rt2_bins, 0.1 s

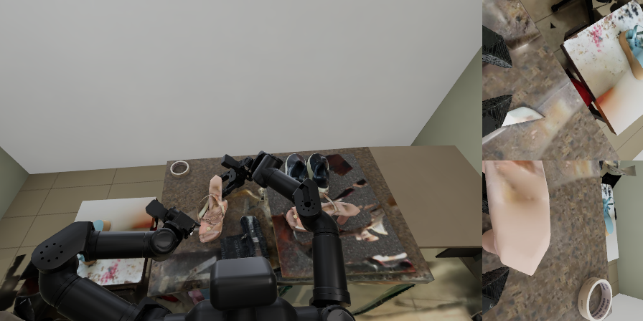R 611 93 34, 7 71 -71, 99 -10 0, 63. L 358 262 62, 20 32 -93, 85 -53 0, 37. Camera -79 -5 1009, 66 -2 -75, -5 -100 -1

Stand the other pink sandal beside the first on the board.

0 128 129 127 127 128 128 191 128 128 128 128 128 128 153
